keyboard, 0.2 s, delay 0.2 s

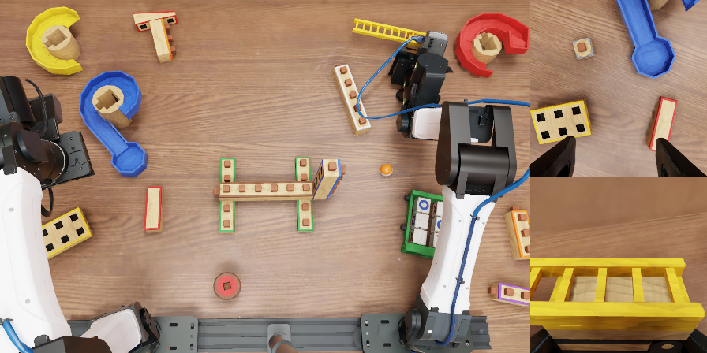R 367 890 591, 21 36 91, 97 0 -23, 63. L -306 689 242, -8 95 30, 95 -2 31, 49. Camera 910, 2 95 31, 100 -2 0

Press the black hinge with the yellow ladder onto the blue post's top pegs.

R> a3 r11 s21 k1 e7 j1 x41
